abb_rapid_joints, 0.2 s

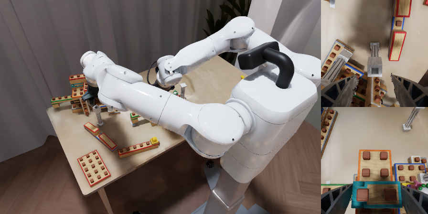R joints 7 -84 -19 -88 159 -11 -76, 477 44 170, 49 -11 -87, -22 -97 0, 63. L joints -15 -58 47 -54 19 -47 -34, 600 326 173, 24 7 -97, -27 96 1, 51. Camera -238 542 957, 57 -40 -71, -58 -82 0
T_ROB_R: MoveAbsJ [6.5,-83.9,-18.8,-87.9,159.1,-10.5,-75.7], vmax, fine, tool0;
T_ROB_R: g_MoveTo 63.1;
T_ROB_L: MoveAbsJ [-15.1,-57.5,47.0,-53.8,19.3,-47.3,-34.5], vmax, fine, tool0;
T_ROB_L: g_MoveTo 51.1;

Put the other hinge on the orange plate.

T_ROB_R: MoveAbsJ [5.9,-84.0,-19.1,-87.8,159.2,-10.9,-75.7], vmax, fine, tool0;
T_ROB_R: g_MoveTo 22.1;
T_ROB_L: g_MoveTo 51.5;
